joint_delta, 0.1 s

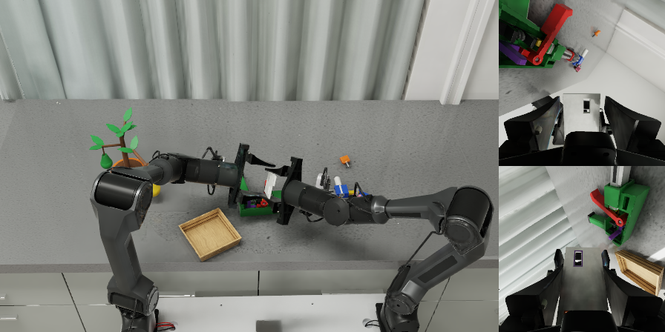R joints 57 71 -32 41 -20 91, 230 -10 140, 68 67 -30, -57 22 -79, 57. L joints -21 89 -48 -91 60 2, 259 5 126, 7 -95 -29, 56 -21 80, 70. Camera -653 64 1065, 71 -2 -70, -2 -100 0

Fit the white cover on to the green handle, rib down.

R500500500499500500460 L502497503503498500501
